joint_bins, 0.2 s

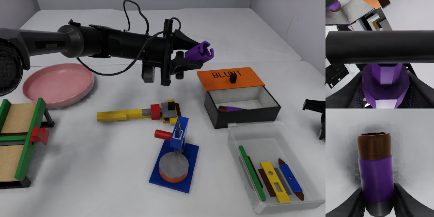R joints -19 117 -68 -6 45 15, 334 -444 17, -2 -4 -100, -52 -85 5, 30. L joints -22 149 -121 -90 63 -39, 460 -117 169, 1 -98 -19, 87 -8 48, 42. Camera -2 -16 427, 74 -4 -67, -5 -100 0

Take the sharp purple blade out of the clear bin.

128 128 128 128 128 128 0 128 128 128 128 128 128 0
